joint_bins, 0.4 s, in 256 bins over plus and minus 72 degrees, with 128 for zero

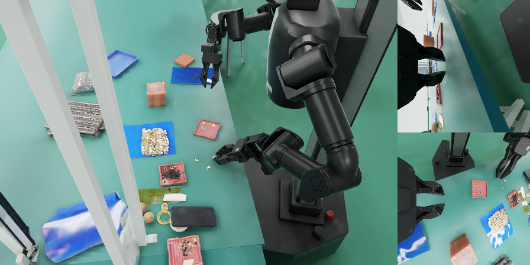R joints -6 -51 26 -130 18 53 75, 335 -197 88, 5 37 -93, 99 -15 0, 24. L joints 37 50 -31 -129 -146 -10 -37, 244 154 13, 73 -19 -66, 26 97 0, 29. Camera 159 1028 1083, 12 -68 -73, -98 -18 0

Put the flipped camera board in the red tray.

128 128 128 128 128 128 128 69 129 129 128 128 127 130 128 86
